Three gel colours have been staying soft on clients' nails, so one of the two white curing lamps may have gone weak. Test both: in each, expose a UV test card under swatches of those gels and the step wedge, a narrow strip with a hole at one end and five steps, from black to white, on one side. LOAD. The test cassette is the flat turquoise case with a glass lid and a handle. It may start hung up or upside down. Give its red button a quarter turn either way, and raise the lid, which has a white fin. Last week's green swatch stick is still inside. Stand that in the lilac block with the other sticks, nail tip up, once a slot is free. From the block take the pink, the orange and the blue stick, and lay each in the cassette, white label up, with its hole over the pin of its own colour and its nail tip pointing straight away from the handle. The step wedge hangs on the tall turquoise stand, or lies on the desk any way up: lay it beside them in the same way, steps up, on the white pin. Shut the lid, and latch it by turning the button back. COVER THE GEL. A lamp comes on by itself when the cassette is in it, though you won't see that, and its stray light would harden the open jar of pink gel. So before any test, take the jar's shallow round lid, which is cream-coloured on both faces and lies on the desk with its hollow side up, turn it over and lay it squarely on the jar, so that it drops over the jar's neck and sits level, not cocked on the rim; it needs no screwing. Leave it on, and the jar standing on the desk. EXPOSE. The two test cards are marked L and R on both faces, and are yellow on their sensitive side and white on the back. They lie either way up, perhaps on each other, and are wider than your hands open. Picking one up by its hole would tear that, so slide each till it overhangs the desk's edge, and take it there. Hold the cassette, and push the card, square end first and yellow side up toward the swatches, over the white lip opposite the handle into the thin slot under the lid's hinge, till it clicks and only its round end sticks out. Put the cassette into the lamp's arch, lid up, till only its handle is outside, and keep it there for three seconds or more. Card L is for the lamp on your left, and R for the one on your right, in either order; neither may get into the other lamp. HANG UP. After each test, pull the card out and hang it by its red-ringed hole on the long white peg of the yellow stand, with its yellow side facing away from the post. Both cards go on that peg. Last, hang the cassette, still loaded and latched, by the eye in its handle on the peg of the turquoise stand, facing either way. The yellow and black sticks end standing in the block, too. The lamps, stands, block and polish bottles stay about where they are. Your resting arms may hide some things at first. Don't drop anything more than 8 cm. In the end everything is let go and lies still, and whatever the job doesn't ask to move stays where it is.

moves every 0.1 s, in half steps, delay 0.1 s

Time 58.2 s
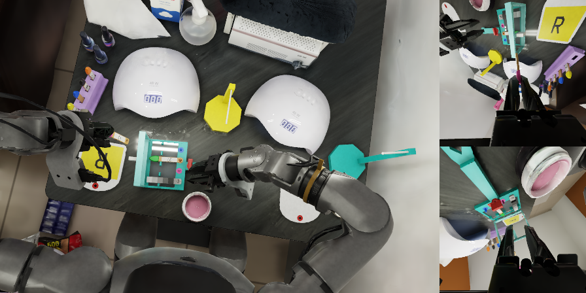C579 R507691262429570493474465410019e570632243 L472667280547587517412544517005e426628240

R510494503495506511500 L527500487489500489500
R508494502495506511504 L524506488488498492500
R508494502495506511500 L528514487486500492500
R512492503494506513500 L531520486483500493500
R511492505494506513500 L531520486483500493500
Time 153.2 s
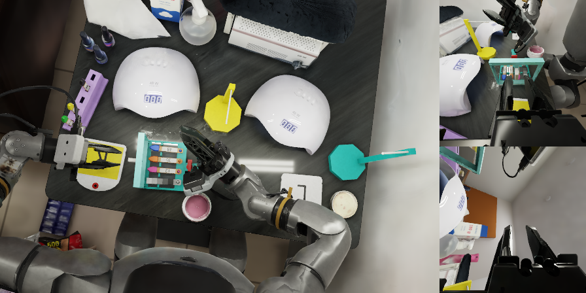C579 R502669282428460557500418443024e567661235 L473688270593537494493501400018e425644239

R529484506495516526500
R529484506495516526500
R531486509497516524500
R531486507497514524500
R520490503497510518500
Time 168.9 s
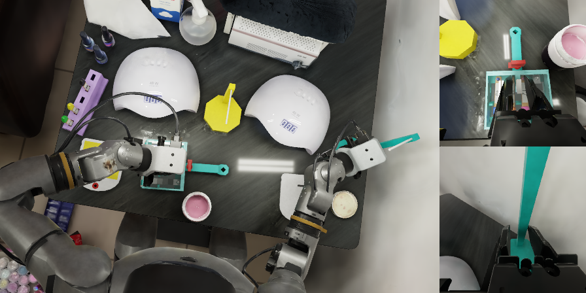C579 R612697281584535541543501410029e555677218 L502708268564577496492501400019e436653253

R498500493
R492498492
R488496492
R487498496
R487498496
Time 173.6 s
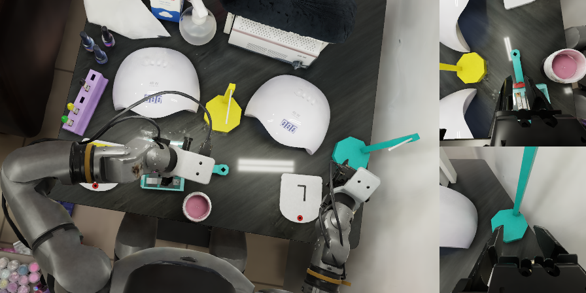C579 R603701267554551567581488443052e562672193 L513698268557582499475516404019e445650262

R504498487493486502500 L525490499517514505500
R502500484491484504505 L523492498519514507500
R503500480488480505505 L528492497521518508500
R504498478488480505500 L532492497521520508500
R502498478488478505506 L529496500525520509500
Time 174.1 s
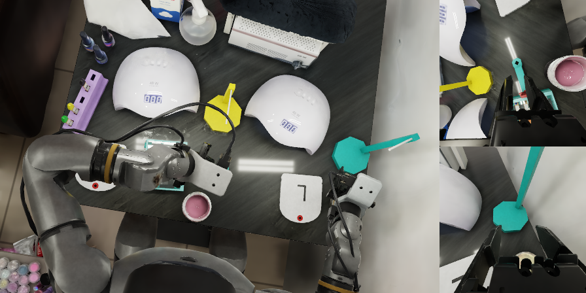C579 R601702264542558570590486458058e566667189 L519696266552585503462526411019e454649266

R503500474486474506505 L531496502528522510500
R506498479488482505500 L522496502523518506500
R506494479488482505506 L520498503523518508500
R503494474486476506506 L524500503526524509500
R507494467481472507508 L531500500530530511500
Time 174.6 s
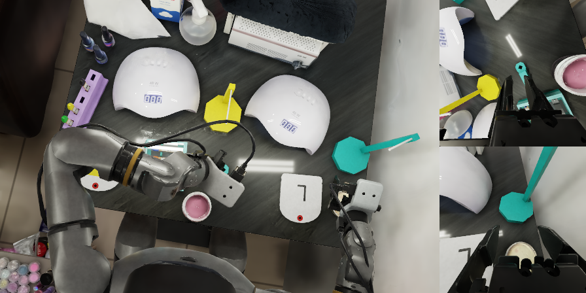C579 R599703259525567570597487478066e570660187 L524697266547588510447536423019e463646269

R505492468481470509505 L524506503530530512500
R506490471481470509507 L522506504528532512500
R507488469481470507505 L519506505528534512500
R509488467479472507500 L517508505524536511500
R510488465479472507500 L515508504521538512500
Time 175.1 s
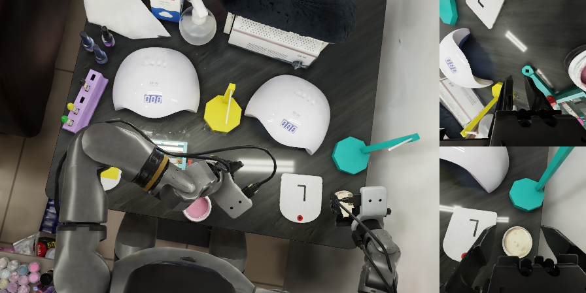C579 R597703252502579562600493506076e575650186 L529699266541589517428544446019e473641270

R512486464479472507500 L511508505517540513500
R515486463479474507500 L509508507517540515500
R515488475486484504500 L505504504510528509500
R514490487496494501500 L501502504507530510500
R513490497 L496502507504534514500
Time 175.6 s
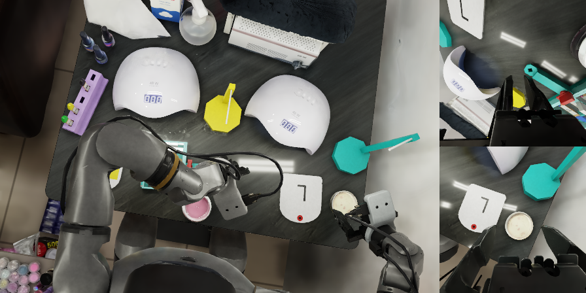C579 R597701246486586548597501526076e579644189 L531701266538591517414541470019e477636270

R514488502 L489500509501538519505
R516490502 L481502507496538522505
R516490502 L474498505490534522500
R512492501 L470496504487528523500
R508492502 L474494505488522520500
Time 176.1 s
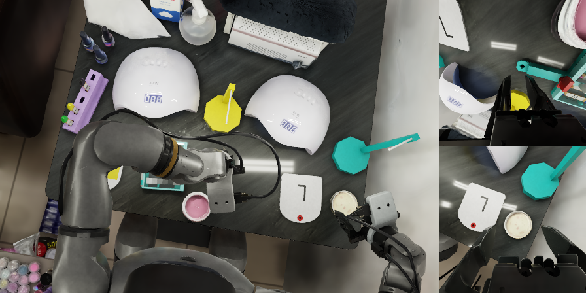C579 R598701245486586548596501527076e579644189 L527702267526596504404527492023e477632270

R504496501 L474492503489516516500
L472492505487514515500
L470490502487512515500
L474490503488510513500
L475492501489506511500e489502501
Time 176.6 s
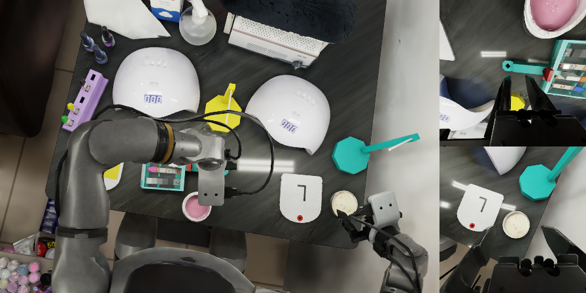C579 R599700246487586549596500526076e579644189 L520702268514599493401514502023e475631270

L479492500489504509500
L482492499490504507500
L487490501492504506500
L488490499493504504500
L490490499493502504500
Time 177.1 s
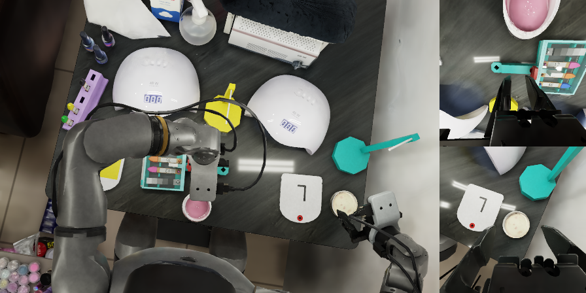C579 R599700246487586549597500526076e579644189 L515702268506599486400507504023e473632270

L488492499493502504500
L492492500495502505500
L492494500495502503500
L492494500495500503500
L490494497495500503500
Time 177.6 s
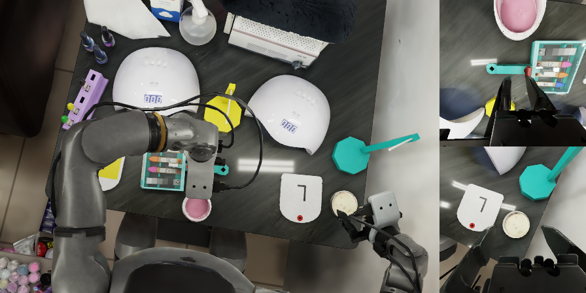C579 R599700246487586549597500526076e579644189 L513702268503598482400504506023e473632270

L490494499495500505500
L490494499495502505500
L492494500495502503500
L492494500495502503500
L490494499495500503500
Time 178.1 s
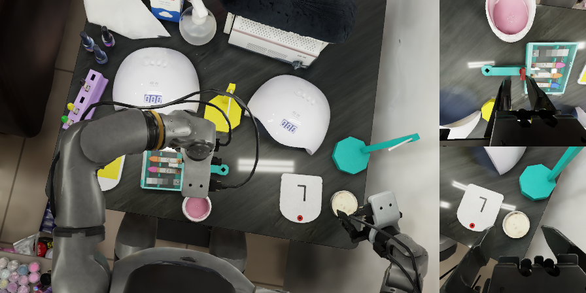C579 R599700246487586549597500526076e579644189 L510702268500598479400501507023e472633270

L490494499495500505500
L492494500495500503500
L496494501
L500494500
L502494501
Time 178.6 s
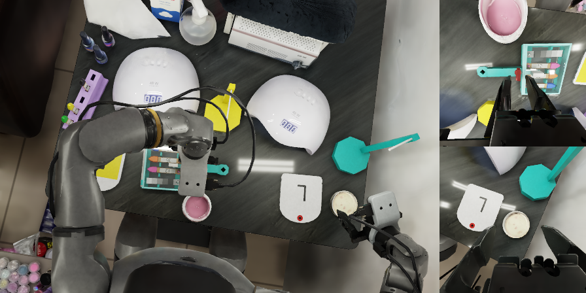C579 R599700246487586549597500526076e579644189 L508702268498597477400499507023e472633270

L502494501
L502494499
L502494501
L501494502
L501496502
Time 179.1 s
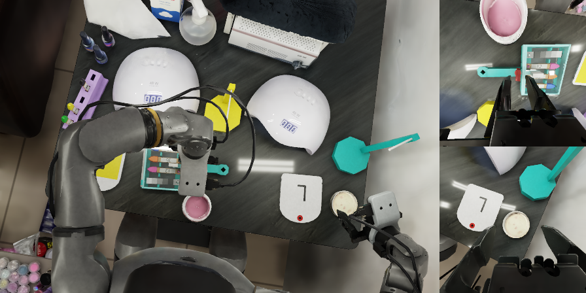C579 R599700246487586549597500526076e579644189 L508701267498597476400499507023e472633270

hold
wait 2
R500512500 L500502500
R498524501 L498506499
R495534503 L498510499
R496536501 L498512499
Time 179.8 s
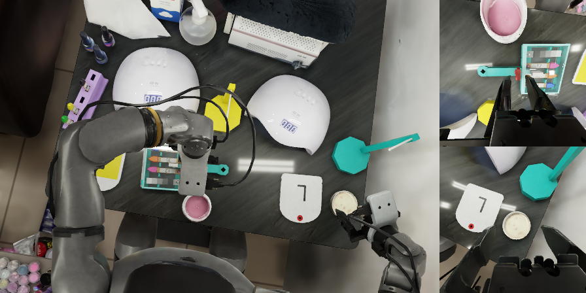C579 R598702246486586549596500526076e579645189 L508701268498597476400499507023e472633270

R496534499 L498512499
R496524499 L498510499
R498520501 L498514499498502501495
R497520503 L496522499498502501495
R497522503 L494524498
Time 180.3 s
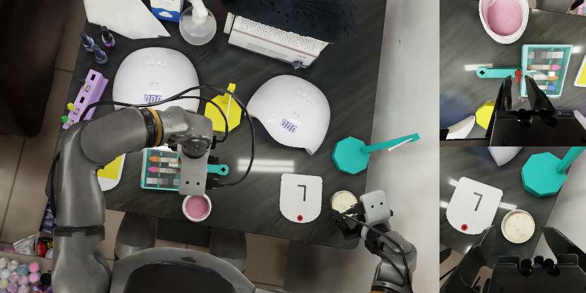C579 R598708246486586549597500526076e578648190 L508703267498597474400500506020e472634270

R498524501 L494524500
R498516501 L496516499
R496514501 L498512499
R495512503 L498510499
R496512505 L498510499500502500488
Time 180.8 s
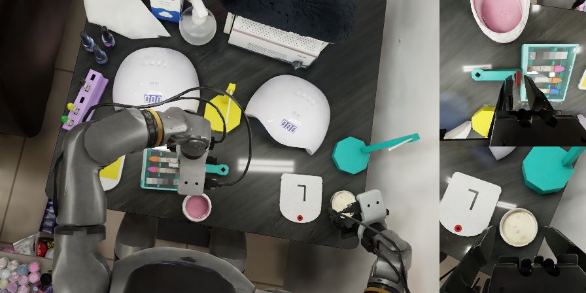C579 R598711246486586549597500526076e578651192 L507706267498597474400499506019e472636270

R497510503 L498508499500502500488
R496506501500500500480 L498506499500502500495
R496504501500500500480 L499506498
R495502503499500502489 L499506498
R496502501499500502493 L499504498
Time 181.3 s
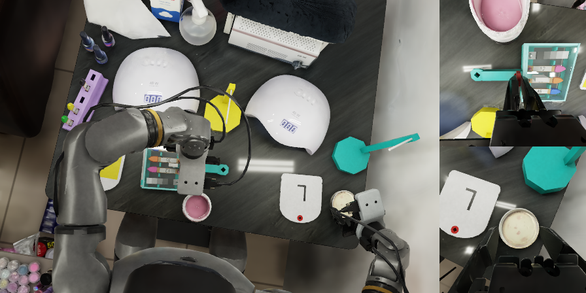C579 R598712247487586549597500526065e578652192 L507707267498596474400500506006e472636270

R496502501499500502493 L498504499500502500507
R498502501500500500493 L499504498
R496502501 L499504498
R496502501 L499504498
L499504498500484500500
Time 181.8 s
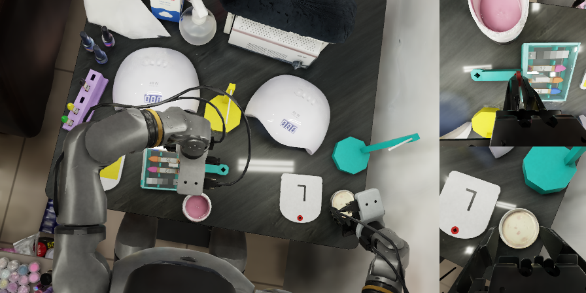C579 R598712247487586549597500526064e578652192 L507707267498596474400500507006e472636270

L501504498500466500500
L501504498499454502500
L499504498499450502500
L499504498499450502500
L499504498498450499500
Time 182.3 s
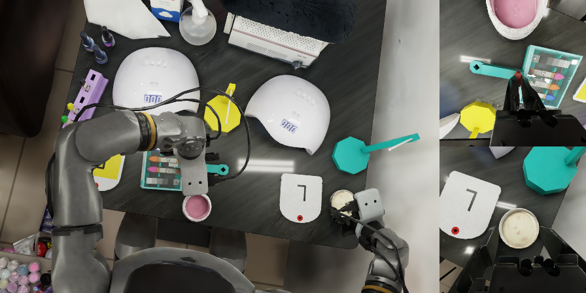C579 R598712247487586549597500526064e578652192 L507707267504597475401500483006e469636270

L500502500498452499500
L501504498498452501500
L499504498498450501500e478512498
L501504498498450499500e478514498
L501502498500450500500
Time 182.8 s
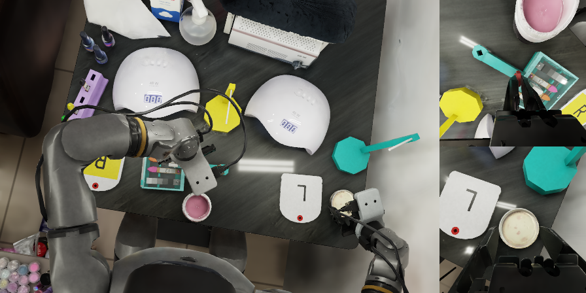C579 R598712247487586549597500526064e578652192 L508707267513597478413500450006e465635270

L501502498500452500500
L501502498500450500500
L501502498498450499500
L501502498498452499500
L501502498498452499500
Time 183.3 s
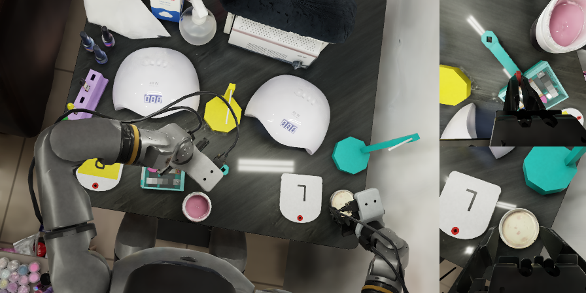C579 R598712247487586549597500526064e578652192 L508707267519597484437500423006e462637270

L501502498500452500500
L501502498500452500500
L498502499500452500500
L498502499500452500500e487536494
L498502499500452500500e490540493
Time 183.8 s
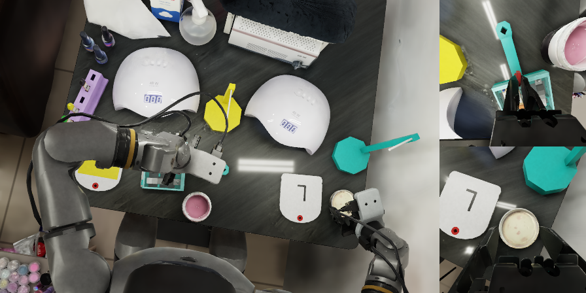C579 R598712247487586549597500526064e578652192 L508707268524597492468500405006e460640269

L498502499500452500500
L498502499500470500500
L499502498499486502500
L499504496498496501514
L499504498498498501514
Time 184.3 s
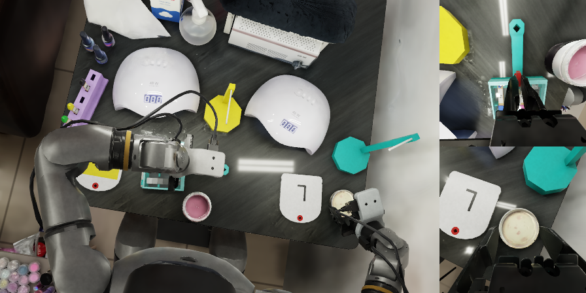C579 R598712247487586549597500526064e578652192 L508707268525597499491502400008e459646268

L498504493496500499509
L496504491
L497504489
L497504487
L498504491
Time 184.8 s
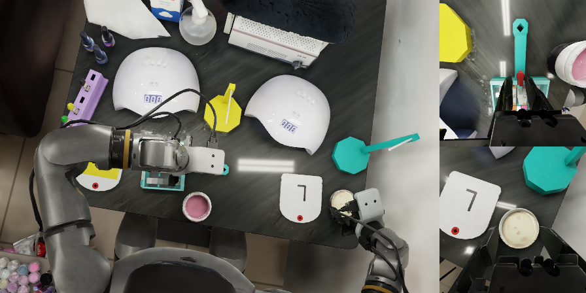C579 R598712247487586549597500526064e578652192 L507707268525597498493500400019e458646268

L505490504
L505486504
L505482504
L504482507
L503482505
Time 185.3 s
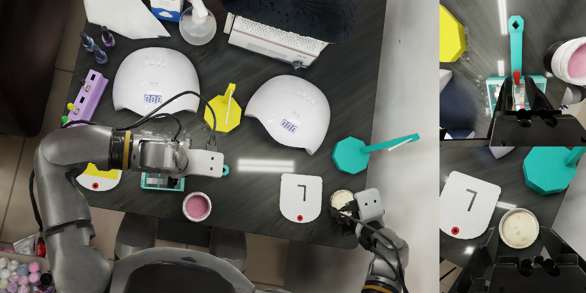C579 R598712247487586549597500526064e578652192 L507707267524597497492500400020e458646268

L503484505
L505482505
L504482507
L502482507
L503482505
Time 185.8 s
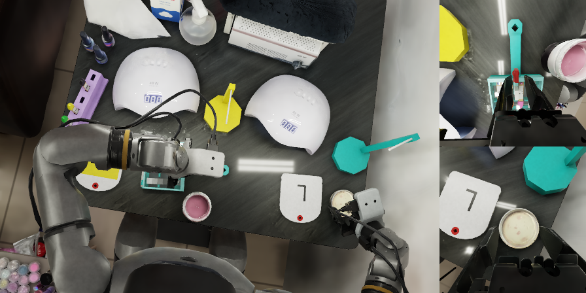C579 R598712247487586549597500526064e578652192 L507705267524597497491499400020e458645268

L503482505
L505484505
L504486507
L504490507
L505492505
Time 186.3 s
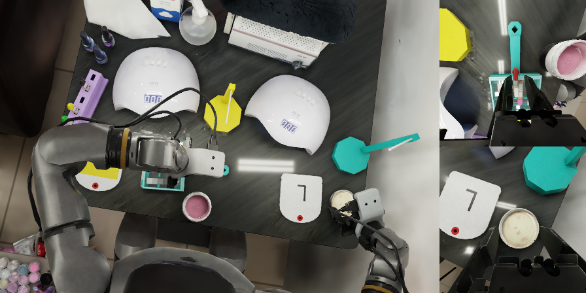C579 R598712247487586549597500526064e578652192 L507703267524597497491499400020e458644268

L503492505
L503492505
L503494505
L503496505
L501496504
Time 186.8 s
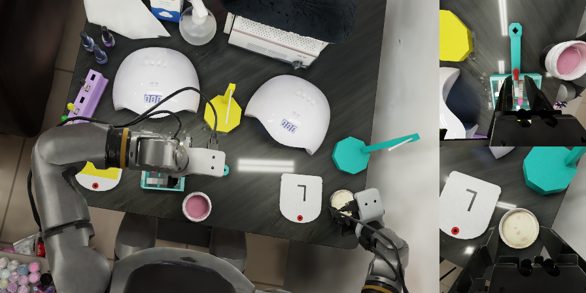C579 R598712247487586549597500526064e578652192 L507702267525597498492500400020e458644268

L501498502
hold
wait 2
R500494500 L506488500493496494506
R500486500 L511478499489492489506
R501482498 L515472498483490485500
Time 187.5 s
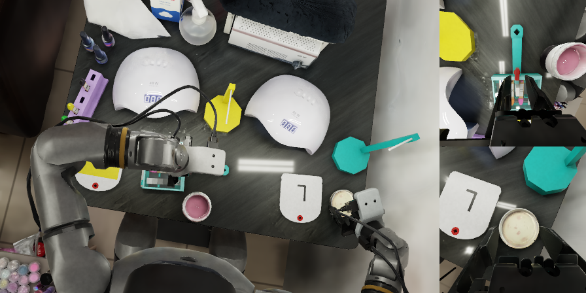C579 R598712247487586549597500526064e578652192 L507702268526597498493500400022e458643268

R504474501 L518470497482488483507
R507468506 L520470495479488480507
R506468510 L518474497483490481500
R495470511506500508490 L518480495482490483508
R484470512508504517490 L516482494482490483507
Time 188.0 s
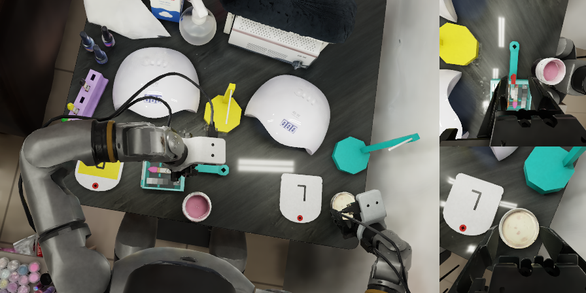C579 R597709246486587547597502525064e578649191 L511695267539591488501487401033e454642267

R480468513508506523490 L517480492480490482500
R486472513506504516490 L512486495485492487500
R484474512506506516490 L514486494485492486508
R480474511507506519490 L515486492483492485508
R476470512508508523490 L517484492482490483500
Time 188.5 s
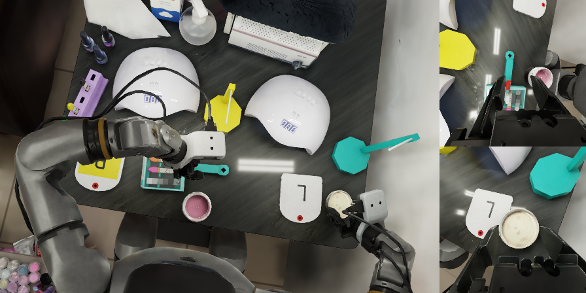C579 R592706247475583550597516521064e578649190 L514692266550585480505475403043e452643267

R484476512508506517490 L512488495487494486500
R482476512507506519490 L512488495485494486507
R478476511508506523490 L514488494484492483507
R474474511509508525490 L517486492480490482500
R483478510508506517490 L512488495487492486500
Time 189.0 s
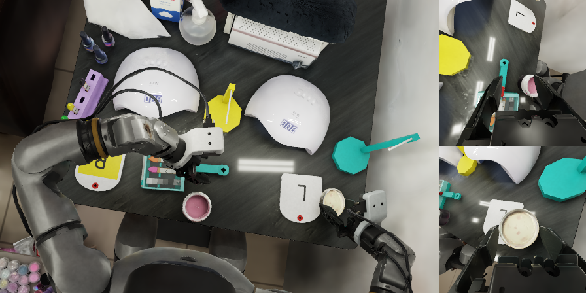C579 R587703248466577554594530516064e578649189 L517690264559577475507465407051e450645265

R483478510508504517490 L512488495487494486507
R478476511507506521490 L512488493484492483507
R475476509507508527490 L517486490480490482500
R483478510507506519490 L512490495487492486500
R483480508507506519490 L512488495487494486507
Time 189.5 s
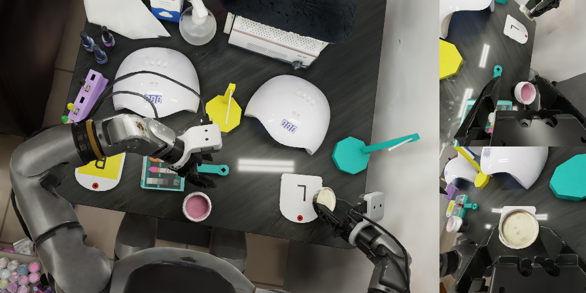C579 R581700249456569558588546512064e577650188 L519688263568567471508453412058e448648264

R481478509509506521490 L514488494484492483507
R475476509508508525490 L517486492480492482500
R473476509507508527490 L517486492479490480508
R472474511509508527490 L517484490479490480508
R473476509509508527490 L518484488479490480500
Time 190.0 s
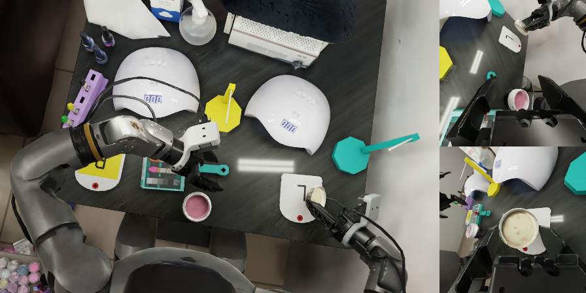C579 R575697250448557563578562509064e575652187 L523686261578554468507441419070e447652262

R473476509509508527490 L517484490481492480507e498534485
R473476509508508529490 L519484491479492478507e499538483
R475476509509508527490 L516484494481490478500
R473476507507508527490 L514488496485490481500
R473474507509508527490 L515486492483490481500
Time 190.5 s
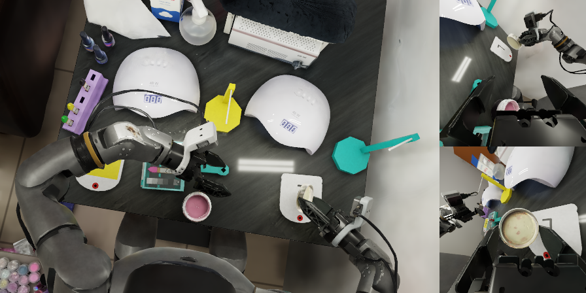C579 R568695251441542569562578507064e573656186 L526684259587537467503429430078e446658259

R475476508507510527490e483520493 L515484490481492480500
R475476508507510527490 L515484490479492480500
R475476508506508529490 L517484490477490479500
R477476508507508527490 L515486490479490480500e505538474
R476478506507508527490 L510488493487494486500e504530478
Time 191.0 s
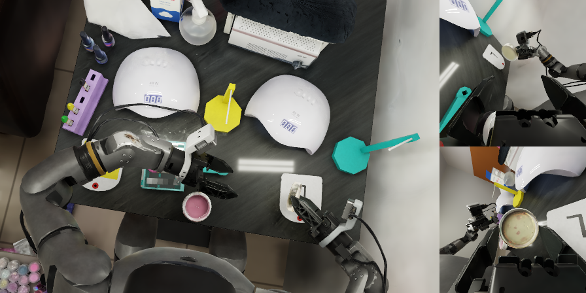C579 R561691251438526574544590505064e569660184 L530682257593520470498419441078e446663255

R473478507508508529490 L503492497496498493500
R476480506507508527490
R474480505506508529490 L498502493
R474478505506508529490 L498502493
R474480503507506527490 L498502493
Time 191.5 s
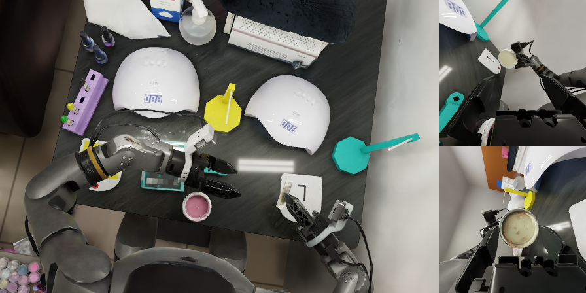C579 R555688253439509579523597507064e565664183 L531680257595514472495417444078e447666253

R479482502506506524490 L500502494
R481484503504506524490 L499502496
R481482503504506522490 Le504512493
R482484503505506520490 Le507512491
R489488501504504514490
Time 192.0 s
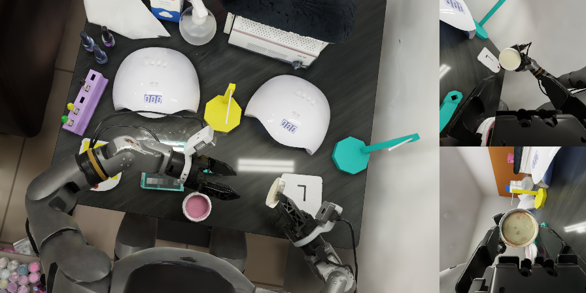C579 R551686253442497581507599508064e561666182 L531680257595513471495417445078e447667253

R491488502505504512490
R489488501503504513490
R487488501504504516490
R489488501503502513490
R492488500503502511490
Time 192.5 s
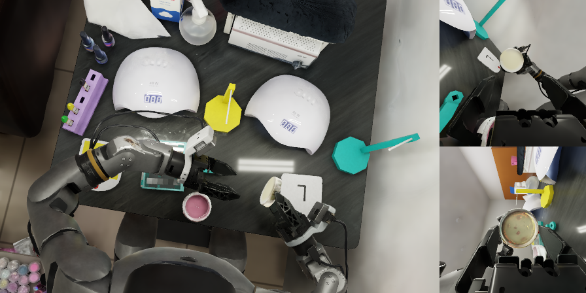C579 R548684254445489583495599510064e557668181 L531680257595514471495417444078e447668252

R492488500503504511490e482510499
R492490500503504511490e478512498
R496492501502502507490
R496492501503502505490 Le506510493
R493492502502502507490 Le506512493
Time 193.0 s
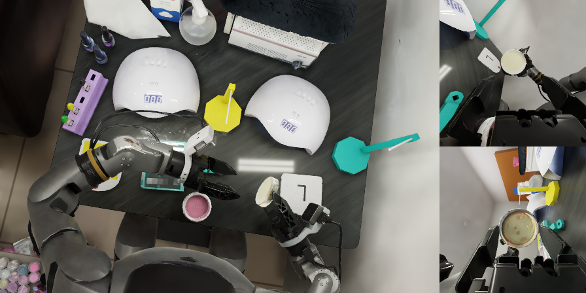C579 R546683254448484584487599511064e554670181 L531680257595514471495417444078e447668252

R493488502504504509490
R491488502503502511490
R491488502505504512490
R492490500503504511490
R492490500503504511490
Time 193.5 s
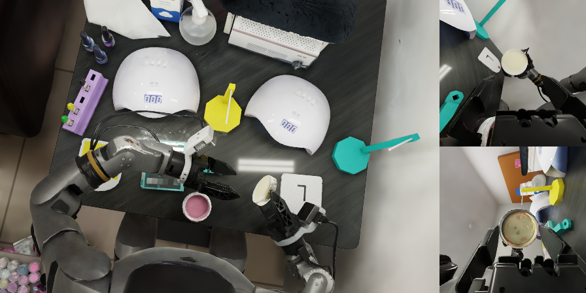C579 R544682254452479585481597513064e551671181 L531681257595514471495417444078e448669251

R494490500502502507490e483508501
R498492499e487508503
R501494498
R502496501
R499494502
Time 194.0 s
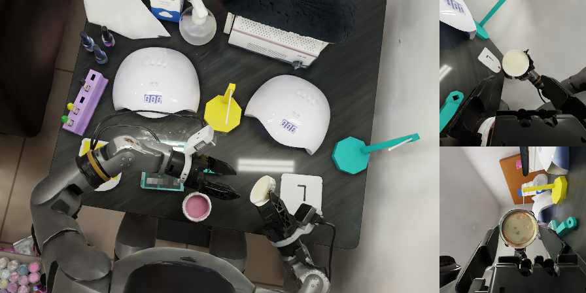C579 R543682254454477586477596513064e549672181 L531680257595514471495418444078e448669251

R499494502
R500494500
hold
hold
hold
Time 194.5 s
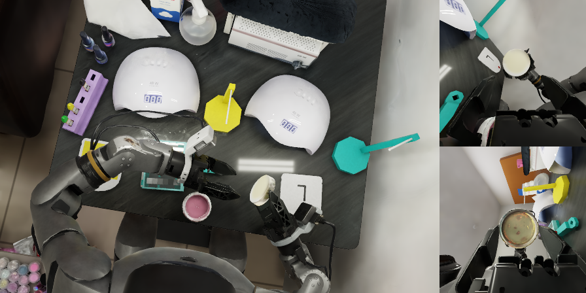C579 R543681255453477585477596514064e549672182 L531680257595514471495417444078e448670251

hold
hold
L522500496
L538500492
L544500492
L537502496
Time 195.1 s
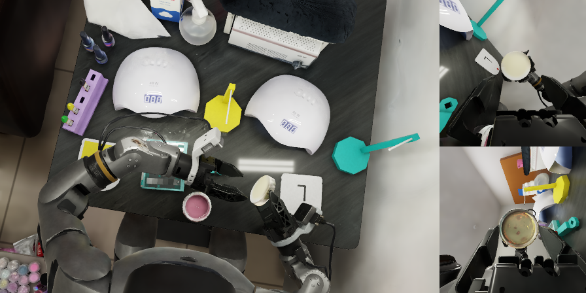C579 R543681254453477585477596514064e549672181 L535680256595513471494417444078e451671251

L530502498500500500500
L523502498
L513502497
L511502497
L514502496
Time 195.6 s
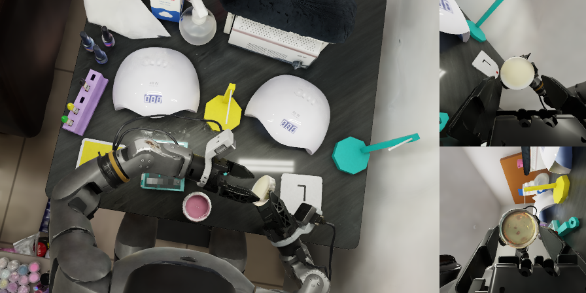C579 R543681254453477585477596514064e549672181 L540681255595513471495417445078e456672252

L514502496
L514502496e514508496
L514502496e514508496
L511500497
L506502500
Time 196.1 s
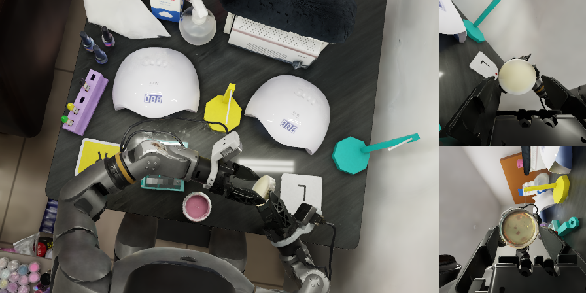C579 R543681254453477585477596514064e549672181 L543681254595513471495417444078e458674252

L502500499500500500479
L502500499500500500479
L501498498500500500488
L501498498500500500495
L501498498500500500495
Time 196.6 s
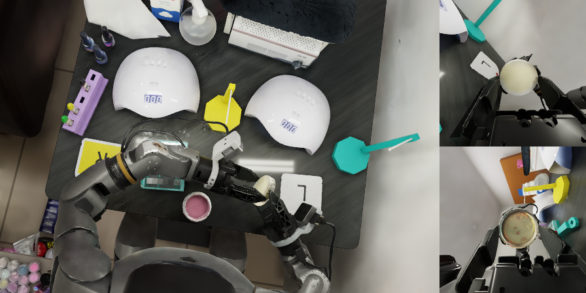C579 R543681254453477585477596514064e549672181 L543681254595514471495417444063e459674252

L501500498500500500495
L501500498500500500505
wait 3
R500502500500500500516
R500502500500500500516
R507504490500500500511
